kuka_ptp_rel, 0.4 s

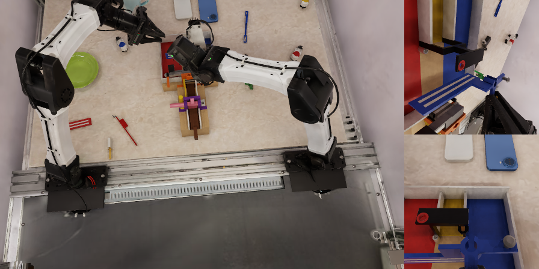R joints 57 119 95 -31 40 40, 373 -31 134, 78 2 -63, 5 -100 2, 10. L joints -23 127 113 -53 50 -49, 414 85 161, -6 -80 -60, 28 -59 76, 18. Camera -143 -11 912, 28 -2 -96, -8 -100 0

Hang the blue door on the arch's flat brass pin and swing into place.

R: PTP_REL {A1 -0.42, A2 0.68, A3 -0.78, A4 1.41, A5 0.00, A6 -0.33}
R: GRIP(0.0)
L: GRIP(18.1)
